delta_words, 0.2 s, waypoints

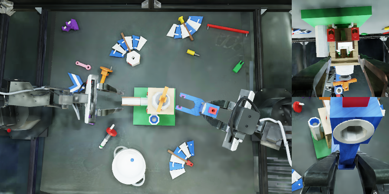R 157 507 13, -75 58 31, 31 -9 95, 20. L -95 592 42, 87 49 -3, 3 -1 100, 43. Camera 694, -2 100 9, 100 2 0

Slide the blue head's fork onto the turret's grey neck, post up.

R left 6 up 4 near 14 tipnear 3 cw 3 tipleft 7 close 20 L left 1 near 1 ccw 1 open 1
